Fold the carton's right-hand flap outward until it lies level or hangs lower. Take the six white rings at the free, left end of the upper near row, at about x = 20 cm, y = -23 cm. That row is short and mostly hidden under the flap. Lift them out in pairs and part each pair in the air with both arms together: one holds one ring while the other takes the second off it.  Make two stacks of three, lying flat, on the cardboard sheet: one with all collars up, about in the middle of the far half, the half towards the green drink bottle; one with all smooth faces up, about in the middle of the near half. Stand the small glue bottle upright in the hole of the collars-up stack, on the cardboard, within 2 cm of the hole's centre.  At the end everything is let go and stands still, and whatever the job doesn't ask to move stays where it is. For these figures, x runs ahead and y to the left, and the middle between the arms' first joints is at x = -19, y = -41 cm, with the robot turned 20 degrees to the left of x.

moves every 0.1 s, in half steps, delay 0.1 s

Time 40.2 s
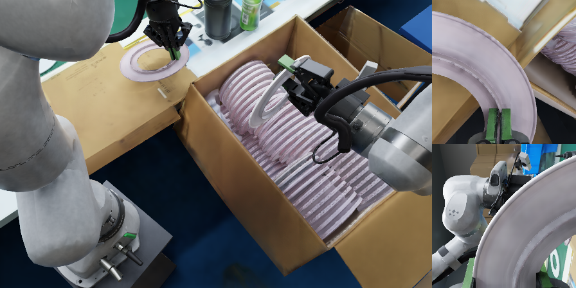C565 R531638356428499570499600500049e561557225 L472683398516595475596479480007e447555315

L452556502524506510493
L453556503524506510493
L456554503522506509493
L465544501515504507493
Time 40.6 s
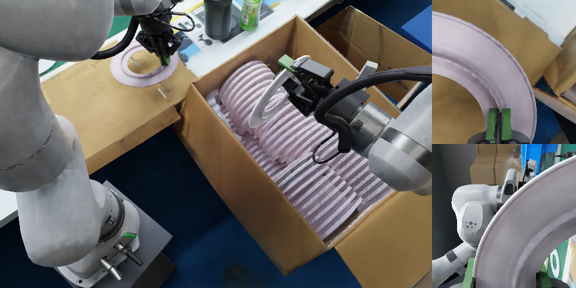C565 R531638356428499570499600500049e561557225 L464692401508599488596489474007e447555315

L475544500513502507493
L483542500510502507493
L487542501510500507493
L493542498508500506493
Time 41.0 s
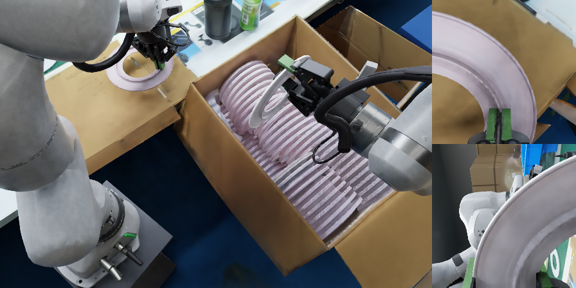C565 R531638356428499570499600500049e561557225 L460697402503600495595495471007e448556316

L494538497506498503493
L497530497
L497526497503496500493
L496526499
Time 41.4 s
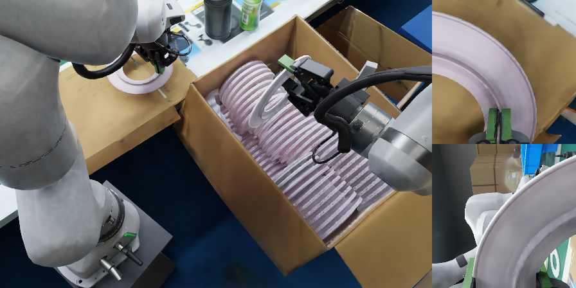C565 R531638356428499570499600500049e561557225 L459701402500600498595500469007e452557317

L497526497
L497528497503496497493
L497524497
L499518496
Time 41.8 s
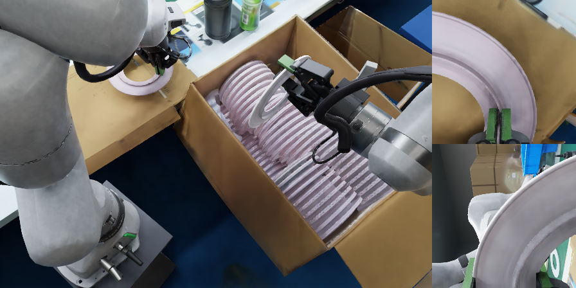C565 R531638356428499570499600500049e561557225 L459704402499600500595501468007e455558318

L499514496500494497493
L500510494500494497493
L500510494500494497493
L500510494500494497493
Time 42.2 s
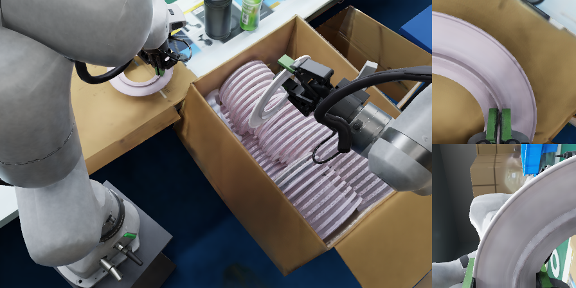C565 R531638356428499570499600500049e561557225 L459704402499600500595501468007e456559318

L499508496500494497493
L497506497
hold
hold
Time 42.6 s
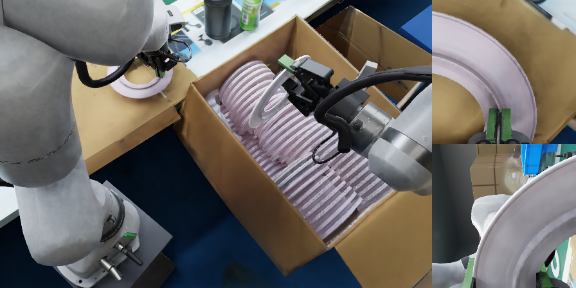C565 R531638356428499570499600500049e561557225 L458706402500600500596501471007e456559319

hold
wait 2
L501510501
L503518503
L500534506
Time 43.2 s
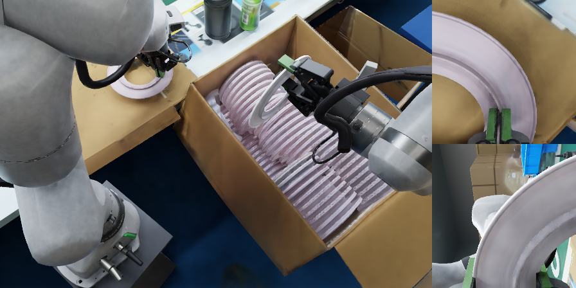C565 R531638356428499570499600500049e561557225 L459706401500600500596500471007e456559319

L498548510
L497546511
L496540513
L500526514
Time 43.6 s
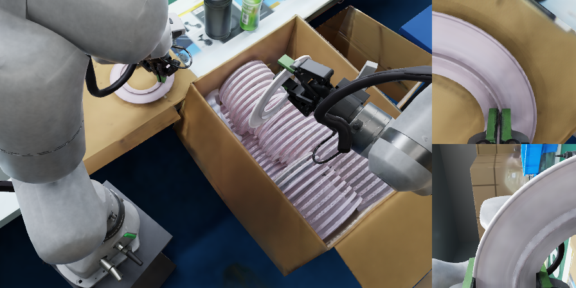C565 R531638356428499570500600500049e561557225 L459713401501600500596500471007e460562323

L501516513
L504506513
L503502511
L504502510
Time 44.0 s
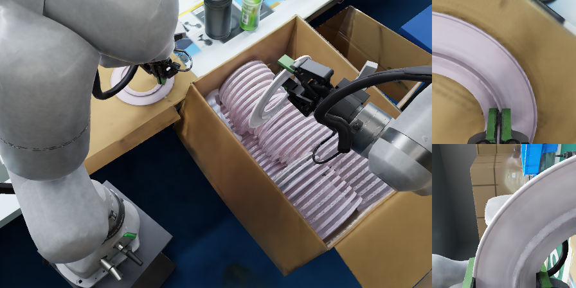C565 R531638356428499570500600500049e561557224 L459714401500600500596500471007e462563325

L503502509
L503502509
L503502509
L503502509500500500517
L500502506500500500517
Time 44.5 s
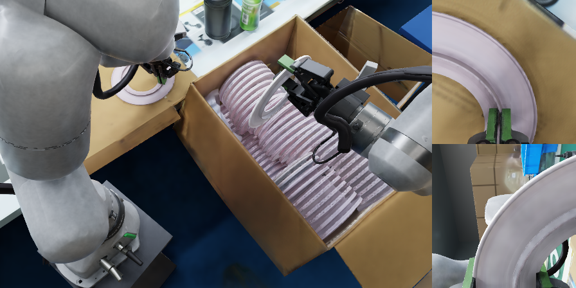C565 R531638356428499570500600500049e561557224 L459715402500600501596500471007e462564325

L500502503499500501517
L500500500497500500505
hold
L500500494
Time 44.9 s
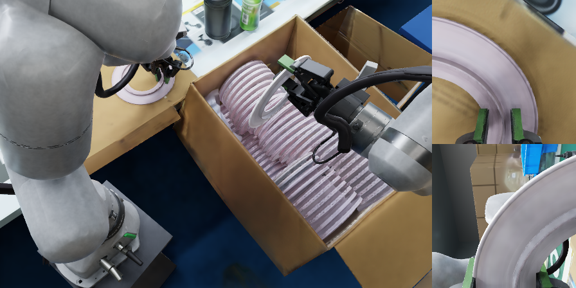C565 R531638356428499570500600500049e561557224 L459715403500600501596501471024e463564325

L500500494
L499500493
L500500494
L499500496
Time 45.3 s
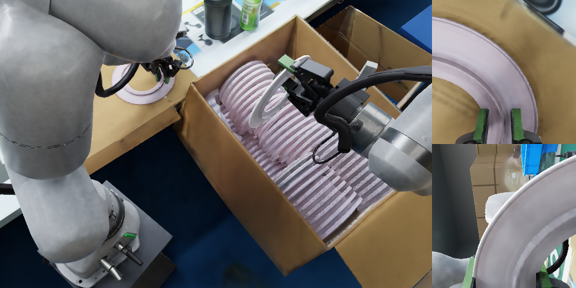C565 R531638356428499570500600500049e561557224 L459715403500600500596500471024e463564326

L499500496
L499480496
L499460496
L507426490497502494540
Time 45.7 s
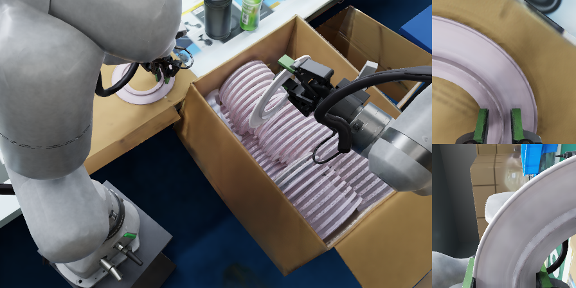C565 R531638356428499570500600500049e561557224 L459715403500600499596500471024e462564325

L524394488496502487540
L553382474489504472540
L574380462485506459530
L581388455481508452516
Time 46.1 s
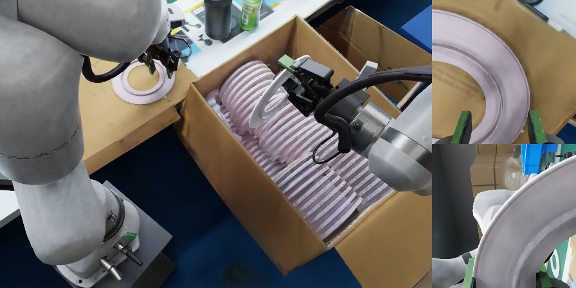C565 R531638356428499570500600500049e561557224 L462703401506600492595492468066e454559320

L580394453480510450500
L577398456480512450500
L577402462478510449500
L578404463478510449500
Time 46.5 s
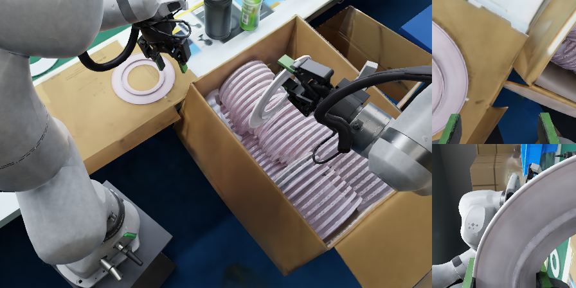C565 R531638356428499570500600500049e561557225 L472691394525595480589469466070e444555315

L577406465480510450500
L578406466480508453500
L576408466480508453500
L577420465478508452500
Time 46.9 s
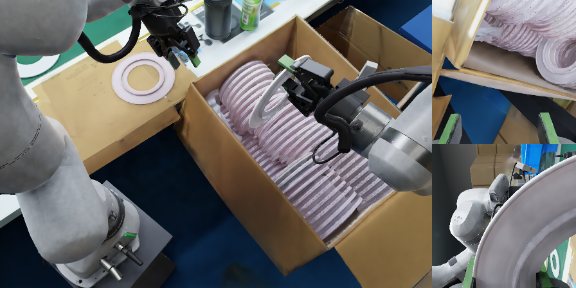C565 R531638356428499570500600500049e561557225 L485678387547580463575442468070e441554315

L576436463478508452500
L573468463478508454500
L571498464478508457500
L574520465478510460500
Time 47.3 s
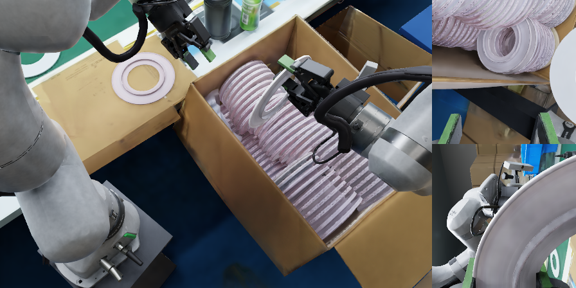C565 R531638356428499570500600500049e561557225 L496668379564560452554420473070e444556317

L574530465477510461500
L573532466475512463500
L573530466475512463500
L571528467477510461500
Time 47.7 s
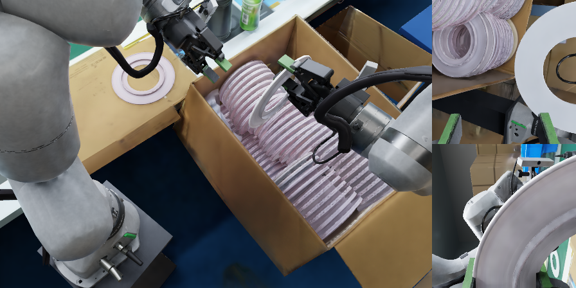C565 R531638356428499570500600500049e561557225 L506670372571540442536409481070e453561325

L567526471478510463500
L548520481482506473500
L541516485486504477500
L534512489488504481500
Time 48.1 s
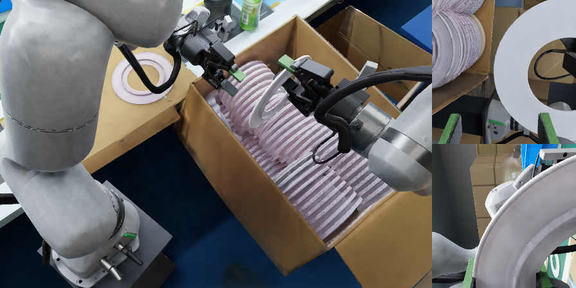C565 R531638356428499570500600500049e561557225 L517674365573518434516402491070e463570335

L533506491489502483500
L530506491490502484500
L524508493492502489500
L518508496494500491500
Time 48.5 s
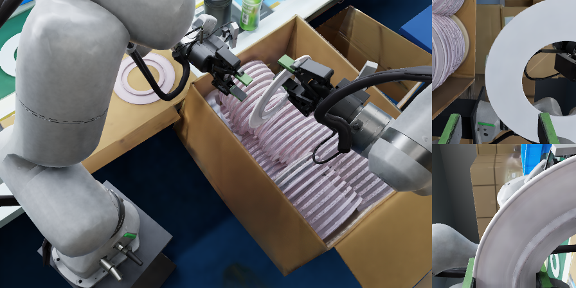C565 R531638356428499570500600500049e561557225 L521674363572508431507400496070e466575339

L516508496494500494500
L516506496493500493500
L517506495493500493500
L518508496494500491500
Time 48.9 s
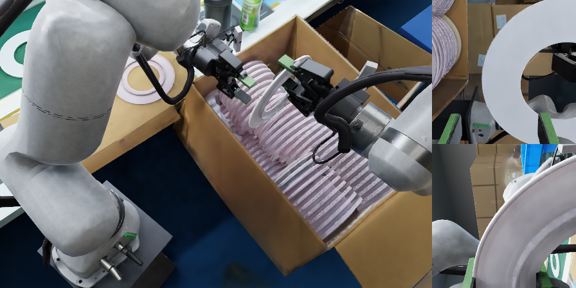C565 R531638356428499570500600500049e561557225 L523674362572503430502400498070e467577341

L514508497496500496500
L508508500
L506506503
L504504504
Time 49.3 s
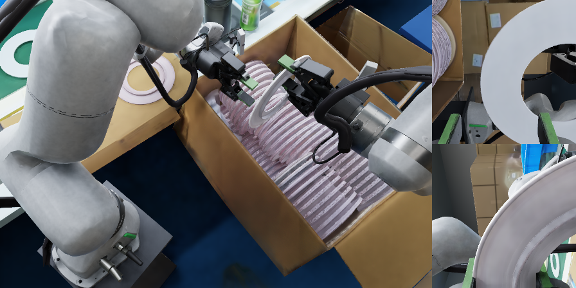C565 R531638356428499570500600500049e561557225 L524675361571500430500400499070e468579342

L504502504
L503502503
L504504501
L503504500
